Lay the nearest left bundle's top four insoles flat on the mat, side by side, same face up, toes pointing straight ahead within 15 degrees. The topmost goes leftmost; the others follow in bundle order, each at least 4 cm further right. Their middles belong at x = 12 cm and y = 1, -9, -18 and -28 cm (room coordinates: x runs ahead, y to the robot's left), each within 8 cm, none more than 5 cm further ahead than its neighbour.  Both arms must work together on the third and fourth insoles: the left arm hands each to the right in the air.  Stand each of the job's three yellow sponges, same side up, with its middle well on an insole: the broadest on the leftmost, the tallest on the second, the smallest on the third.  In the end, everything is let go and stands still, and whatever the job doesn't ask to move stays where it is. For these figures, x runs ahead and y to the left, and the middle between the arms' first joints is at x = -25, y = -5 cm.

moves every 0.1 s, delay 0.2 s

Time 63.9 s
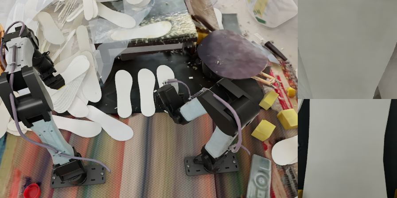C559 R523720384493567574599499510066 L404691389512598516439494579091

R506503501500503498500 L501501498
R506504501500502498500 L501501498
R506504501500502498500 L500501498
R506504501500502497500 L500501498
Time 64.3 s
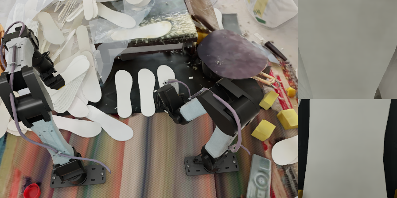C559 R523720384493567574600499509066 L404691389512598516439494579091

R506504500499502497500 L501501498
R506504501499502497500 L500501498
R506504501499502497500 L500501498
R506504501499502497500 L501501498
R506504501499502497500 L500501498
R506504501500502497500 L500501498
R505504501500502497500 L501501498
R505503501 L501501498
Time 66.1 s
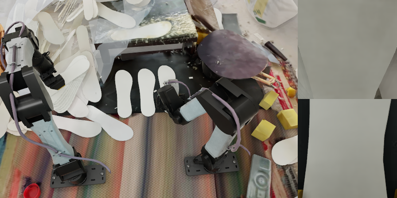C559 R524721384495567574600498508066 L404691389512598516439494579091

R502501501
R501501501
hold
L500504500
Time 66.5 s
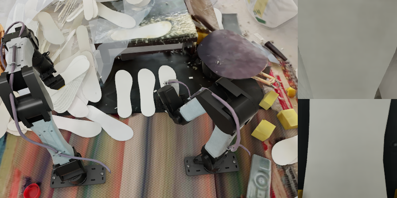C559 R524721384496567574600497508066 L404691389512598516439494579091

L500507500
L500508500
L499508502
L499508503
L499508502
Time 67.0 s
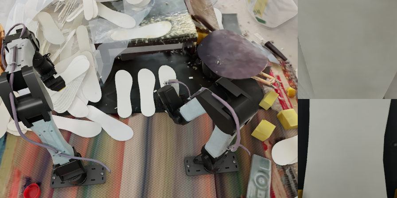C559 R524721384496567574600497508066 L405693388513598515439496579091

L499508503
L499507503
L499505503
L499504502
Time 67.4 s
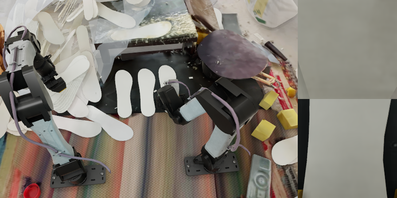C559 R524721384496567574600497508066 L404696388513598515439496579091

L499504502
L499504503
L499503503
L499503503
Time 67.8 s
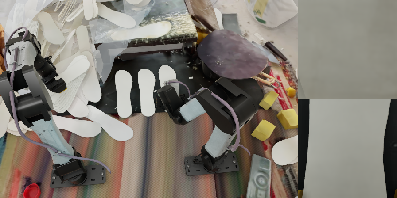C559 R524721384496567574600497508066 L405697388513598515439496579091

L499504502
L499504502
L499504503
L499503503
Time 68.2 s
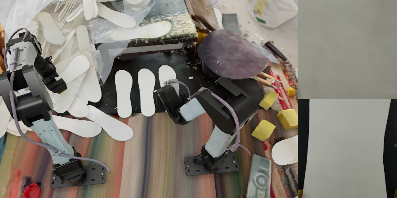C559 R524721384496567574600497508066 L404698388513598515439496579091

L499503503
L499504502
L499504503
L499504502
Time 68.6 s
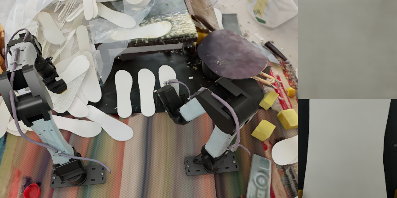C559 R524721384496567574600497508066 L404699388513598515439496579091

L499504503
L499504503
L500500500
hold
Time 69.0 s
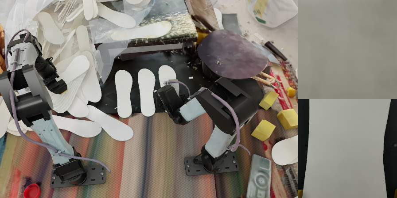C559 R524721384496567574600497508066 L404699388513598515439496579091

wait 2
R500500499499500500520 L502500498500500500495
R500500500499500500519 L504501496500500500495
R499500499499499500511 L503501496500500500492
R497501499 L502500497500500500492
R497501499 L501500498500500500492
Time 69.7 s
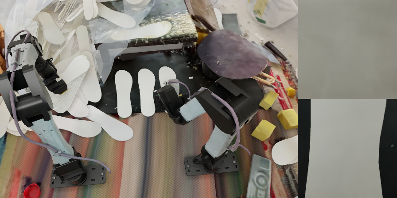C559 R525721384497567574600497507084 L405700388513598515439496579085

R497501499 L500500500500500501492
R495489502502498503500 L500492501503500502492
R493478504505498505500 L499484501505500503492
R489462503503492503500 L502469501509501505492
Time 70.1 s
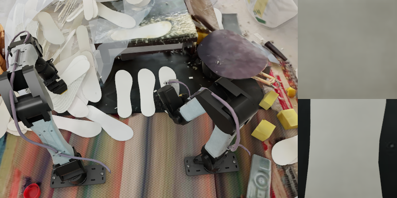C559 R525721384497567574600497507084 L405700387514598514439497579077

R485447502501487501500 L504455502512502507492
R479436505501481501500 L517454504512507507495
R476433508501479501500 L530460504509511507495
R478439504499477499500 L543475503504515504506
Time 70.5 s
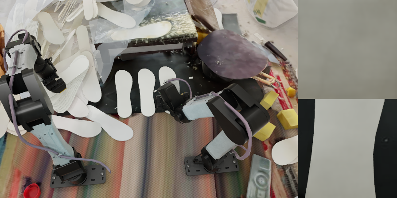C559 R524713381494572569598492516084 L406692387510597522440488579075

R478442501499475498500 L547485501500517503500
R482454503502481501500 L531489499500512503500
R482453502502480502500 L530489500501512503500
R484452498500479501500 L535488499501514503500
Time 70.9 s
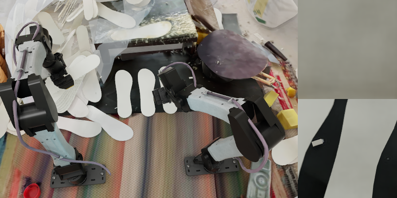C559 R520699381485577562592488537084 L420688387511597520453487587075

R485456501502483503500 L529487499501512502500
R483449502504481504500 L533487499502513502500
R485449497501478502500 L536486501502514502500
R486455499503482504500 L529485501502512502500
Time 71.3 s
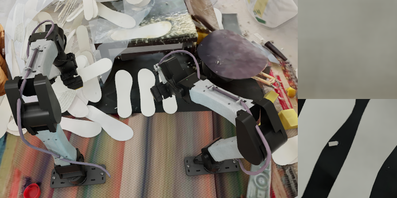C559 R518692380480582554584486552084 L428689387512598517463489592075

R483452501504480505500 L532485502502513501500
R486453495502478503500 L535484505503514501500
R487458498503482504500 L528483507504512501500
R482464500504480505500 L533485507504513500500
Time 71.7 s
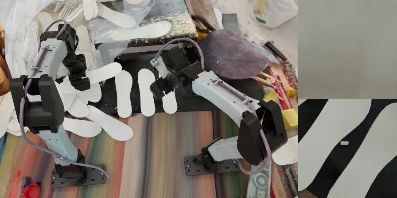C559 R516681378473584546573487567084 L439688385513598512475492596075

R481472498501478503500 L537487506502515500500
R484476499501482504500 L530488506502512500500
R480479500503480505500 L534490508502513499500
R477484499503477506500 L538490507502515499500
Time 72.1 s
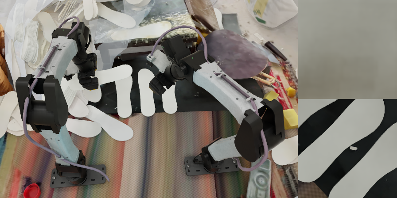C559 R512675379465585540559487579084 L449687385515598510488492599075

R480487500503481506500 L531490507502512499500
R480488499503481506500 L533490505502513499500
R480487500504482507500 L531490505502512498500
R479486501504482507500 L532490506502512498500
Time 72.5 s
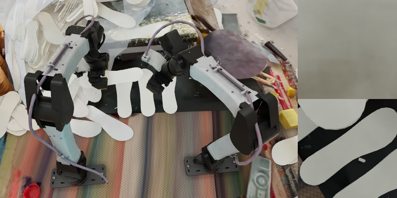C559 R507675379458585533544488589084 L458686385515599507499493600075

R483486501504486507500 L524491505502509498500
R484484501504488507500 L522491505502508498500
R485483502505489508500 L520490505502508498500
R485484502505490508500 L522490505502508497500
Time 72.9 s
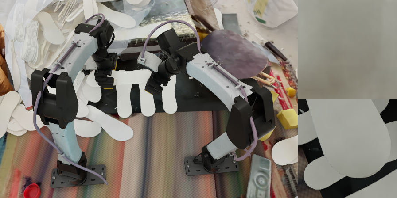C559 R503676379453584526532488594084 L464686385516599505507494600075

R486485502504491507500 L521491504502508497500
R488485501503492507500 L519491504502507497500
R488485502503492507500 L518491504502507497500
R488484501504492507500 L518491504502506497500
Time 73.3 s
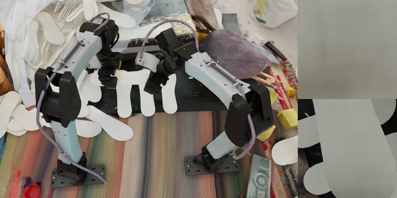C559 R501676379450583524525488596084 L468686385516599503512495599075

R488484502504492507500 L518491503502506497500
R489483502504494507500 L516491503502506497500
R491483502503496507500 L513491503503505498500
R492483502503497506500 L510491503503504498500
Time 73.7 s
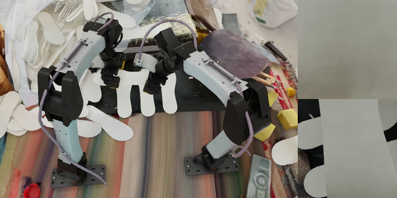C559 R499677379448582521520487597084 L471686385517599502515495599075

R493483502503497506500 L510492503502503498500
R493483502503498506500 L509492503502503498500
R493484501503498506500 L509492504503503498500
R493484501502498506500 L509491504503503498500
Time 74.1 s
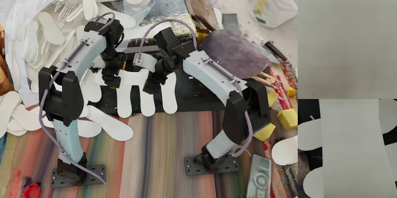C559 R499677379447582521519487597084 L471686385517599502516495599075

R493484501502498506500 L509491503502503498500
R493484501502498506500 L509491503502503498500
R494484501503498506500 L509491504503503498500
R494484501503498506500 L509492503502503498500
R495486501502499505500 L509492503502503498500
R496486501502499505500 L509492503502503498500
R496486502502499504500 L509492503502503498500
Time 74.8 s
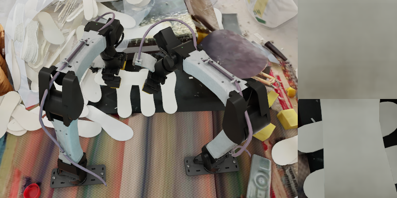C559 R498676379446581521518487597084 L471686385517599502516495599075

R496487501502499504500 L509492503502503498500
R497488501502499504500 L507493503502503498500
R497490500502499504500 L504496501
R497490500502499504500 L502498501
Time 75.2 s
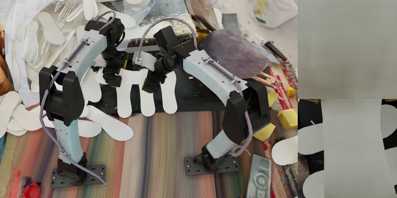C559 R498675380445581521518486597084 L473684386518598504518493598075

R498490500502499503500
R498491500501499503500
R498491500501499503500
R498491500501499503500
R498491500501499503500
R498491500501499503500
